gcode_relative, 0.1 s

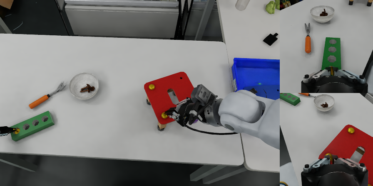R 470 -55 157, 25 52 -82, 91 -42 1, 6. L 403 521 45, 40 -58 -71, -82 -57 0, 5. Camera 167 14 896, 45 3 -89, 7 -100 0

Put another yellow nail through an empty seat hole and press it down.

T1 G91 G1 X-1.4 Y-1.4 Z-3.3 A-0.4 B0.6 C0.0 S4.7
T2 G91 G1 X-0.2 Y-0.1 Z7.8 A0.0 B0.0 C0.0 S0.0
